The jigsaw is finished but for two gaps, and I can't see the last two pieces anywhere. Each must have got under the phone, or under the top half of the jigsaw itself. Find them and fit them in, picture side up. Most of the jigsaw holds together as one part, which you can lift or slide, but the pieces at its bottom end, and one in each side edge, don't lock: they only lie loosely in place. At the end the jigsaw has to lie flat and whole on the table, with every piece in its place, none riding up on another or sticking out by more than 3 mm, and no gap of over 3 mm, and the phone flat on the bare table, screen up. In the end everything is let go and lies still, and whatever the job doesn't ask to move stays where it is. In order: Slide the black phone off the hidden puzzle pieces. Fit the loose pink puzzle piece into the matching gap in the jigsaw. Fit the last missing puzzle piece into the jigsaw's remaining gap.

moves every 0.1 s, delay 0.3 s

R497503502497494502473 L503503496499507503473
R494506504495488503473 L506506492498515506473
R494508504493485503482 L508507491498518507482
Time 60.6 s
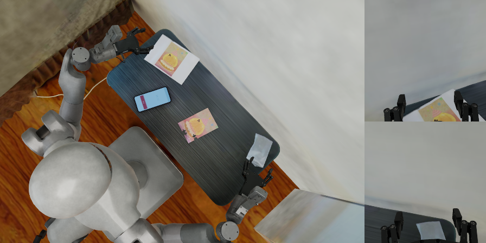C583 R570770245552525582585498447071e474801172 L465775364587527542544500410071e380802279

R493510504493485503500 L509508490498517508500
R492511505492486503500 L509509489499517508500
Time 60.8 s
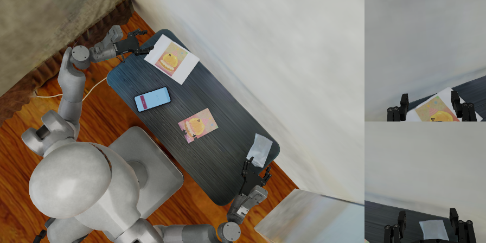C583 R568772246544529585589498454048e478800169 L467776362590530532534500406048e377800283

R492511506492485502500e529479470 L509509489499518508500
R492510506492485501500e530475468 L509509489500518508500
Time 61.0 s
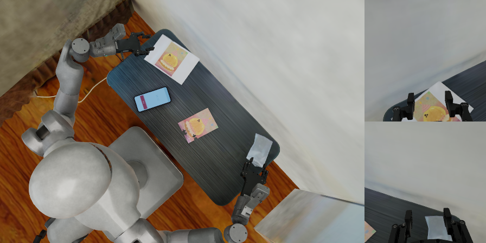C583 R567774246534534588593498464045e483797165 L469778359591536520522500402045e373797290

R493513504491486501500 L509508490500517507500e482470537
R491513505492485502500 L509509489500517507500e483466537
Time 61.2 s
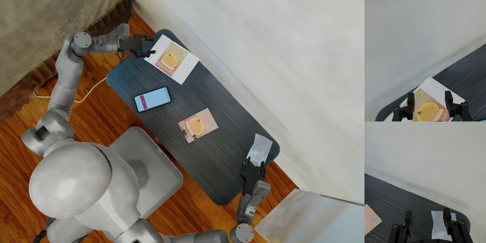C583 R564775248524538589597498475045e489793159 L470780356591541508509500400045e371793297

R492510505492485501500e529470480 L507512491502517509500
R493510505492485500500e530466479 L509510489502518508500
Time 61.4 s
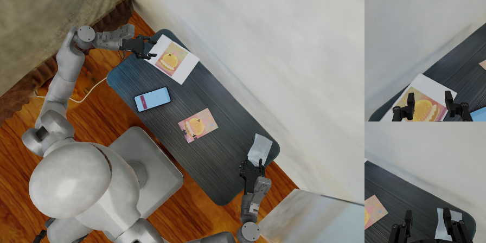C583 R563778249514544589599498485045e494789154 L473781354590544496496499400045e368788304

R493512503491485499500 L510508489502518508500
R492512504491485499500 L509508490503517508500e507468531
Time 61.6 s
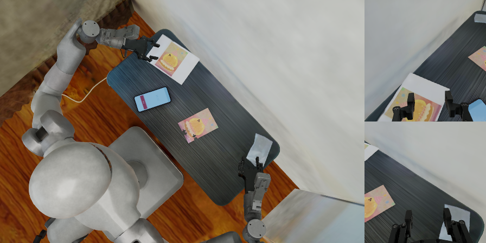C583 R561779251504548588600499497045e500783151 L474784351585550485483500401045e366782311

R492509505492486499500 L509507490504517507500e509467529
R493509506492486498500e527466496 L508509492504517507500
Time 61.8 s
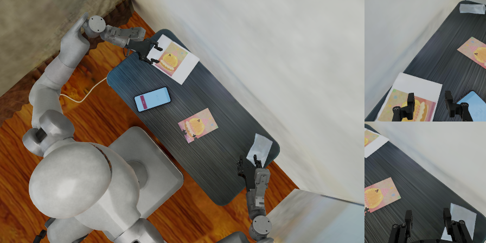C583 R559782251495554584600498507045e506777148 L476786348580555475470499405045e368777317

R493509506493485498500e527464498 L510508490504518507500
R494511502492485497500 L510507490505518506500e516458527
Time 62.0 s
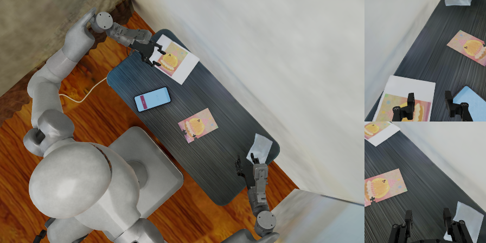C583 R557784252486558580598499518045e511772148 L478787346573559467459500409045e370772323

R493510504492485497500 L508507491506517507500
R493508506493485497500 L507509493506517507500
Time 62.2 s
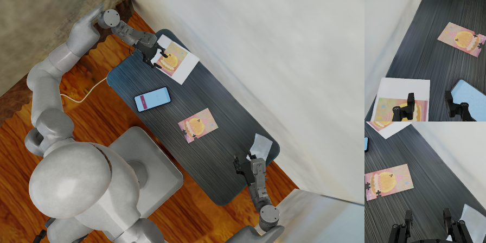C583 R555786253479563575596498529045e516767148 L480789343566563458447500415045e373765328

R493507506493486496500 L509507491506518506500
R494508504493486495500 L509507492507517505500
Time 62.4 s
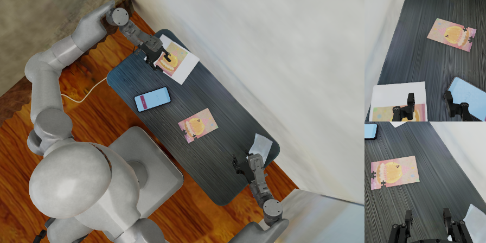C583 R553789254472567569592499539045e520762150 L481791341557568453437500423045e377757333

R494508504493485496500e520463513 L509507491507518505500
R495508504493485495500 L509508490507518505500e536458507
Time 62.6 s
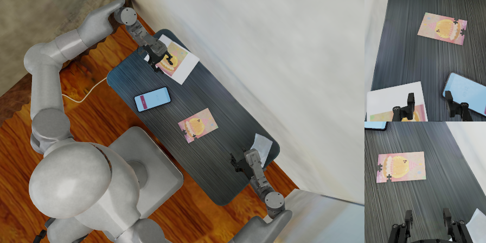C583 R551791255466571562587499549045e524756152 L483793338548571449427500432045e382749336

R496507504494486494500 L509507491508518505500
R494507506495485494500 L509507492508518504500
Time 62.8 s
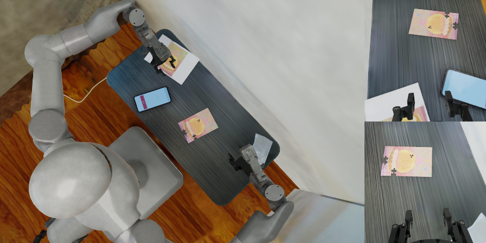C583 R549793256461574555581500558045e528750155 L485795336539574446419500442045e388741339

R493507506494485494500 L509508491508518503500
R493507506495485494500 L508509491509517503500
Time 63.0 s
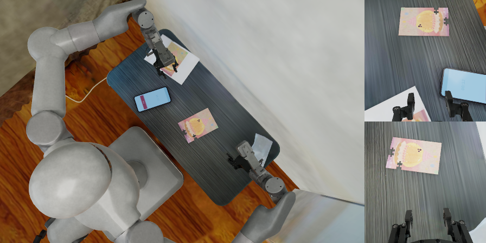C583 R548795257459578547575499566045e531744158 L487797334530578445412500453045e396734339

R493507506495485493500 L509508490508518503500
R493508506495485493500 L509508489508518502500e538479487
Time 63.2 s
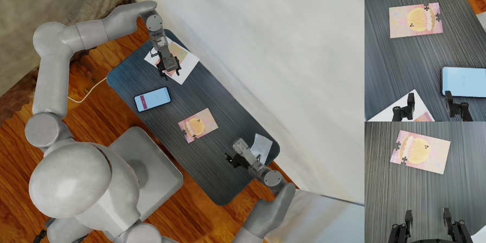C583 R546797258457581540567499574045e534739162 L488798332521581446407501464045e403728339

R493508506496484493500 L509509492509518502500
R493508506496485493500 L509508491508518501500
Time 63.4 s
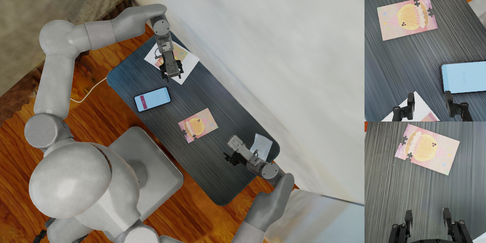C583 R544799259457584532559499581045e536734167 L490800329513584448403501477045e411724337

R493509505496485493500 L510508489508518501500
R492509505497485493500 L509509489508518500500
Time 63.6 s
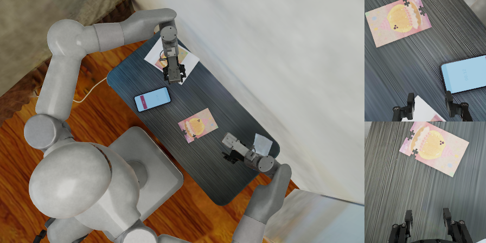C583 R543800260458587525549499587045e537731171 L492802327506587452401501489045e418721334

R492509505497485493500 L509509489508518500500
R490509506497485493500e501486521 L510508489508517499500e522492485
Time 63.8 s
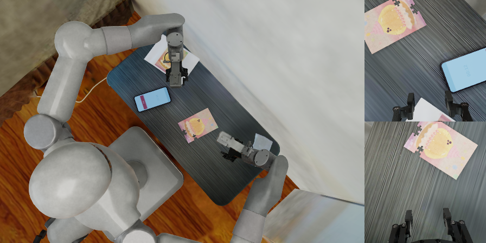C583 R541802261460590518540499592045e538729176 L494804325499590456400500502045e423720332

R490509506498484493500e500484522 L510509488508518498500e522491484
R492509505498484492500 L509508490508518498500
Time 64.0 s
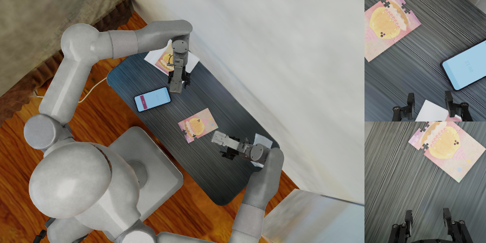C583 R540804262463592513530499595045e538727180 L495805323494592462401500515045e428719329

R492509505498485492500 L509508488507518498500
R490509507499485493500 L509508488507518497500
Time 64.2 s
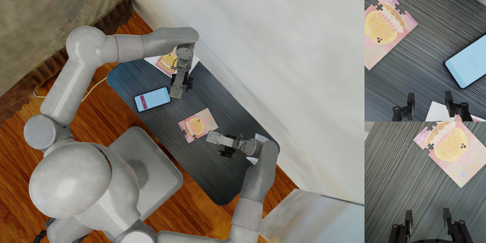C583 R538806263467594507519499598045e538725184 L498807321492594468404501528045e432718326

R490509507500484493500e497485518 L509508487507519497500
R490510506500484493500e496481518 L509508487506518497500
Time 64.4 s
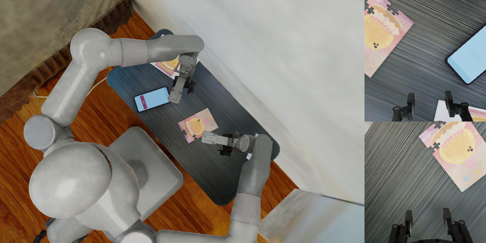C583 R537808264472596503509500600045e538723187 L500809319489596474408500539045e435717324

R492509504500484492500 L510509487506518496500
R492509505501485492500 L509509488506518495500
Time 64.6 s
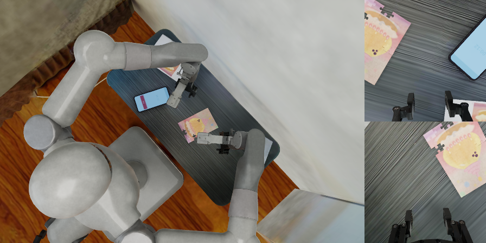C583 R535810266476597501498499600045e538721190 L501811317489598481414500551045e438716322

R491508505501486493500 L508507488505517496500
R493505503500491496500e496487511 L505504491503511498500
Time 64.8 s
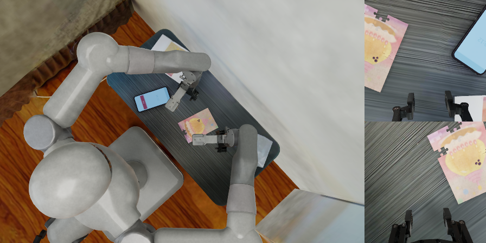C583 R534812267483598498487499599045e537719193 L504813314490599487421500562045e440716320

R494505502501492497500e495485511 L505503492502509498500e500505501
R497504502501492495500 L505504494502509497500e499507503
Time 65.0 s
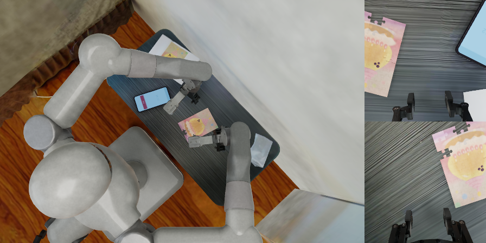C583 R533814268488599498477500597045e536717195 L505815312492599492430500571045e441716319

R495504502500492496500 L504505492501508497500
R495503502501494497500 L503504493501507498500
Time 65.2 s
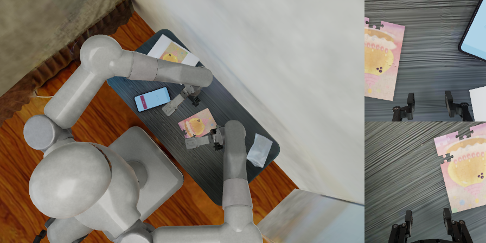C583 R531815269490600498472499596045e536715197 L506815311493600495434499575045e441716319

R497503501501496499500 L502502495501505499500
R497503501501494498500e498494504 L503502495502508498500
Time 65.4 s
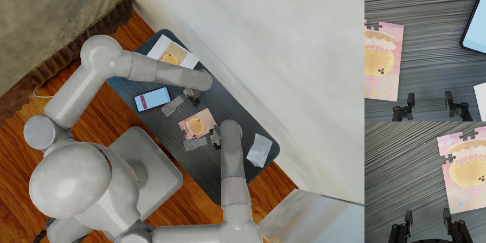C583 R531816269494600498467500594045e535714198 L507816310495600496439500579045e441717319

R498504502501491496500e498494505 L504503495502511496500
R496503502501489495500 L504503493502512496500e495507507
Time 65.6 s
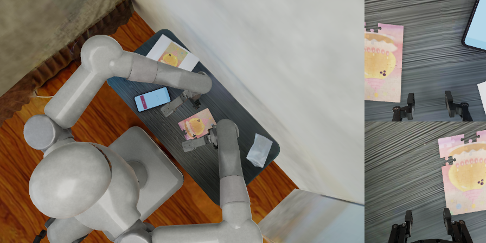C583 R530816269495600499464499593045e535713199 L508816309495600497441500581045e441717319

R497502501501494497500 L501501496501507498500e495507506
R498500499 L499501496
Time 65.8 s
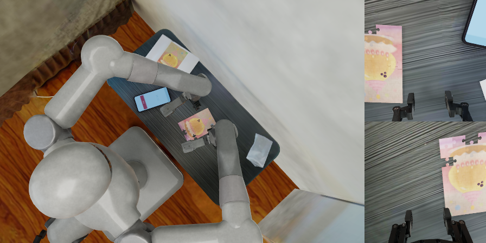C583 R530817270498600499458500591045e535713200 L509817308498600499448500586045e441718319

R500500500
hold
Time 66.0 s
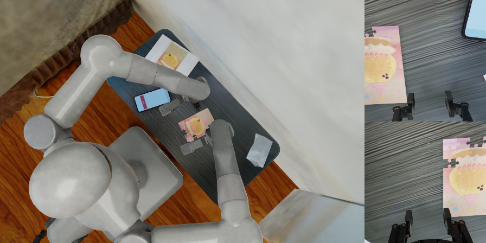C583 R529818270500600500454500589045e535712200 L509818308500600500453500588045e441718320

hold
hold
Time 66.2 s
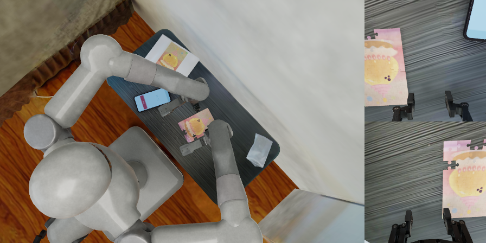C583 R529817270500600500453500589045e535712200 L509818308500600500453500588045e440719321

L494501499500492500525
L487502498500484500525
L481502499500481500518
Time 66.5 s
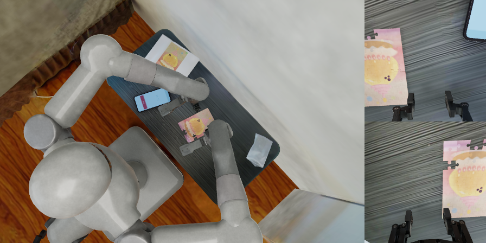C583 R529817270500600500454500589045e535712200 L509818308500600500453500588045e440719321

L478503498500481500500
L477503498500481500500
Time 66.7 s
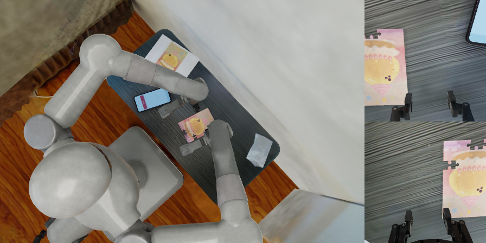C583 R529817270500600500454500589045e535712200 L507818307500600500443500583066e438718322

L477503498500481501500
L477502498500481501500
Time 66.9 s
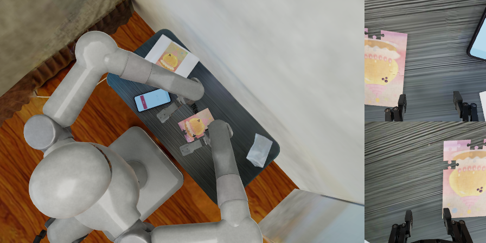C583 R529817270500600500454500589045e535712200 L503819306500600499432501574069e435717324

L478503497501481500500
L477503497500481500500
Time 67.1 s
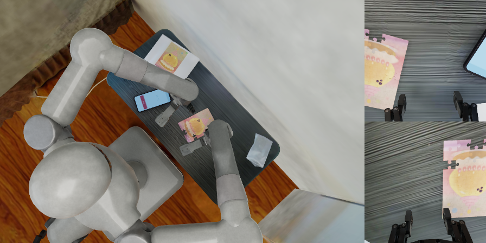C583 R529817270500600500454500589045e535712200 L498819306500600499423501563069e432716326

L477503497500481501500
L477503498500481500500
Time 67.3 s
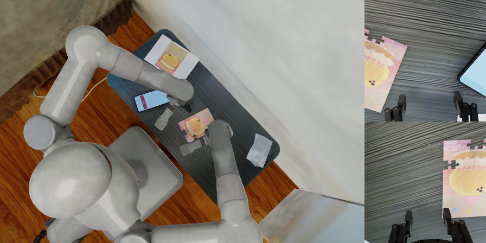C583 R529817270500600500454500589045e535712200 L494820305500600500414500552069e429716328

L477503497500482500500
L477503497500481501500
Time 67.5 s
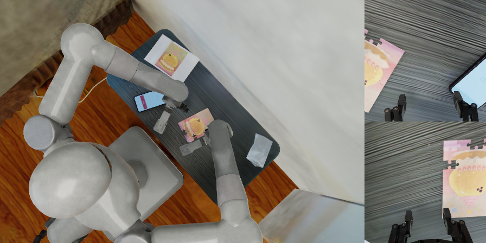C583 R529817270500600500454500589045e535712200 L490821305500600500408500539069e426715329

L478503497500481500500
L478503497500481500500
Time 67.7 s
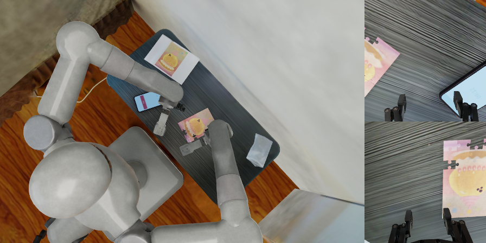C583 R529817270500600500454500589045e535712200 L485821304500600500404500526069e423715331

L478503497499482501500
L486502497499489500500
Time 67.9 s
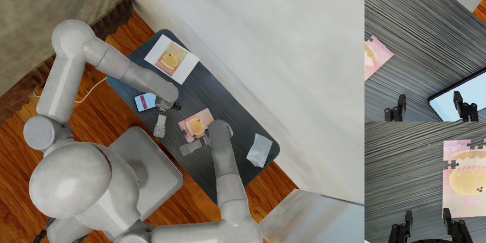C583 R529817270500600500454500589045e535712200 L481822303501600500401500512069e420715333

L489502498500491500500
L489501498500490500500
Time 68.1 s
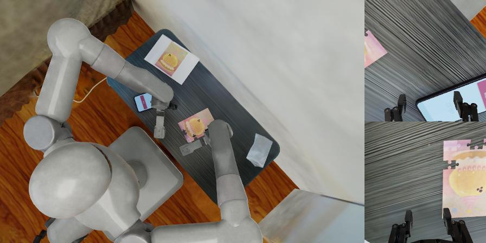C583 R529817270500600500454500589045e535712200 L477822303500600500400500499069e416716334

L489502497500491500500
L491501498500493500500
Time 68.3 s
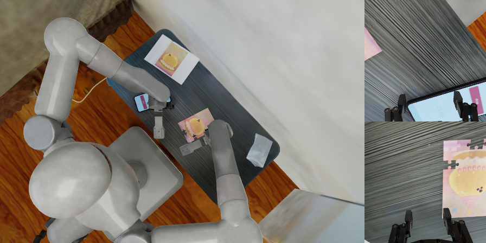C583 R529817270500600500454500589045e535712200 L475823303500600500400500493069e414717335

L493501498499495501500
L494501499499493500500
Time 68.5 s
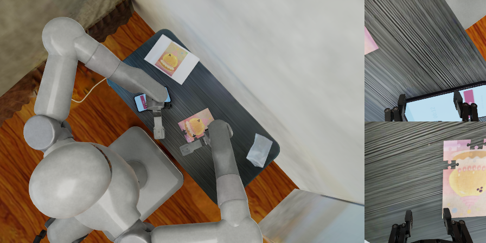C583 R529817270500600500454500589045e535712200 L473823303501600501401501486069e413717335

L494501499500490500500
L493501498500489500500
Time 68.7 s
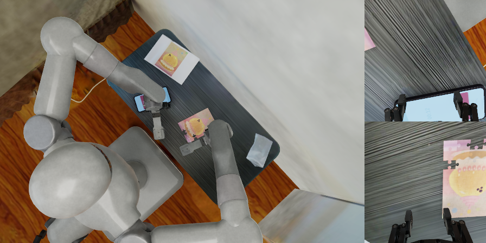C583 R529817270500600500454500589045e535712200 L471823302500600500402500482069e411718336

L494501498500491500500e492511504
L496501498499496501500e495508503
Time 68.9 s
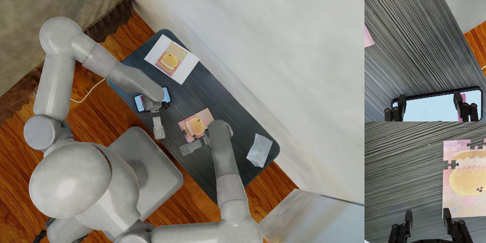C583 R529817270500600500454500589045e535712200 L470823302500600500403500475069e410719336

L498501498
hold
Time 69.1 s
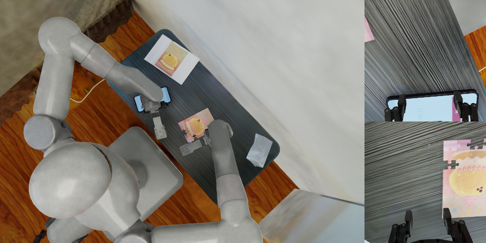C583 R529817270500600500454500589045e535712200 L469823302501600501405501469069e409720337

hold
hold
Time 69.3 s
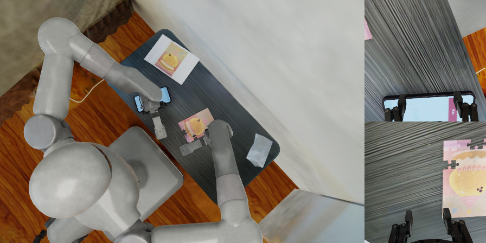C583 R529817270500600500454500589045e535712200 L468823302500600500405500468069e408721337

L501506500
L502512500
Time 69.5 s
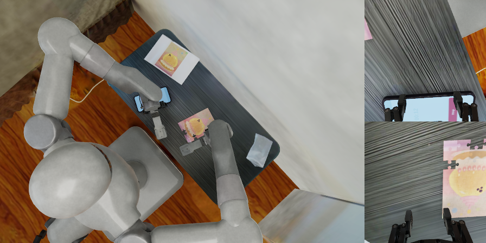C583 R529817270500600500454500589045e535712200 L468823302500600500405500468069e408721337

L502515500
L501516500
L500513501
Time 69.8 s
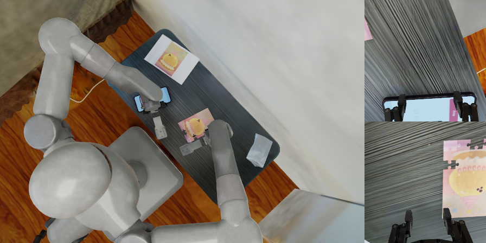C583 R529817270500600500454500589045e535712200 L469825302500600500405500468069e409722337

L499511501
L498506505
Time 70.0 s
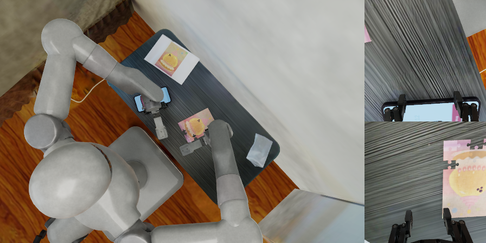C583 R529817270500600500454500589045e535712200 L469828302500600500405500468069e410724337

L497503507501499500500
L494501512501497500500
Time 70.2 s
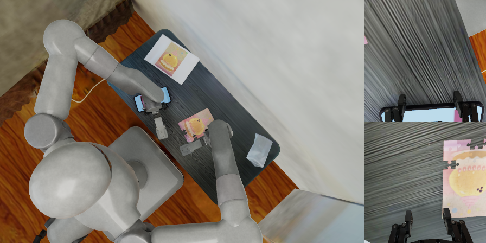C583 R529817270500600500454500589045e535712200 L469831302500600499405500468069e411725337

L492500515500496500500
L488500520500495500500
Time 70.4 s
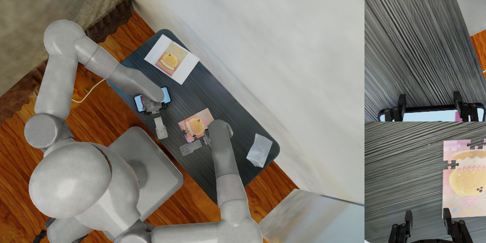C583 R529817270500600500454500589045e535712200 L469831303500600500405500468069e410726337

L486500523501493500500
L484500524501492500500e473503504
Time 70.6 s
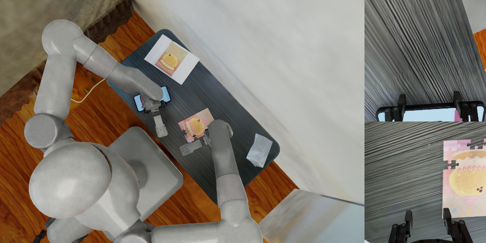C583 R529817270500600500454500589045e535712200 L467831306500600500406500465069e407725338

L484500525500493500500e472504503
L483500523499494500500
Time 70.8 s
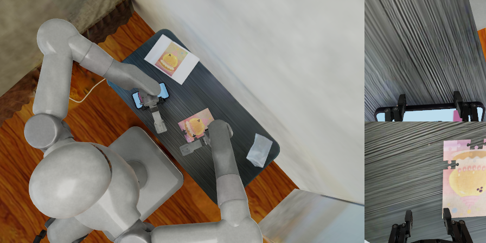C583 R529817270500600500454500589045e535712200 L465831310500600500408500461069e403725338

L483500523500496500500
L485500521
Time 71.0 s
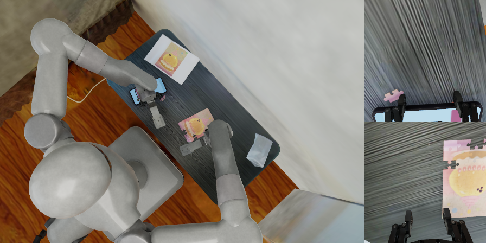C583 R529817270500600500454500589045e535712200 L461831315500600500410500457069e398726339

L488500517
L492500512
